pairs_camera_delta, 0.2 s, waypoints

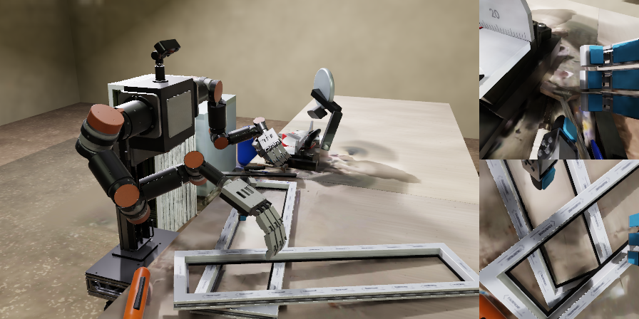R 32 227 1408, -25 84 49, -37 -55 75, 141, tips -101 -33 150, -163 -199 128, -134 -218 125, -104 -235 124. L 201 17 2314, 55 67 50, 57 14 -81, 17, tips -99 70 132, -89 100 126, -62 112 121, -35 125 114. Camera 863, 0 -94 -34

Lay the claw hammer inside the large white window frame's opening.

R: position x=+0 y=+0 z=+0 rotation rx=+0.0 ry=+0.1 rz=+0.1 grip=+1 thumb thumb_x=-1 thumb_y=+0 thumb_z=+0 index index_x=-1 index_y=-1 index_z=-1 middle middle_x=+0 middle_y=-1 middle_z=+0 ring ring_x=+1 ring_y=+2 ring_z=+1 | L: position x=+0 y=+27 z=+9 rotation rx=+0.0 ry=-0.1 rz=+0.2 grip=+3 thumb thumb_x=+0 thumb_y=+1 thumb_z=+0 index index_x=+0 index_y=+0 index_z=+0 middle middle_x=+0 middle_y=+0 middle_z=+0 ring ring_x=+0 ring_y=+0 ring_z=+0
